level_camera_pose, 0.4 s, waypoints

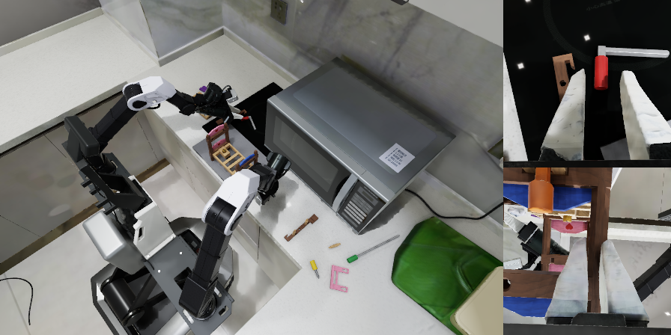R -45 881 519, -52 62 59, -75 1 -67, 14. L -55 944 850, 78 56 28, 32 3 -95, 28. Camera 989, 0 85 53, 100 0 0
R489720380448562559425501433014 L486736462578556528532503405028

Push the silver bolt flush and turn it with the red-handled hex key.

R489720380448562559425501433000 L489741464578556527531503405028
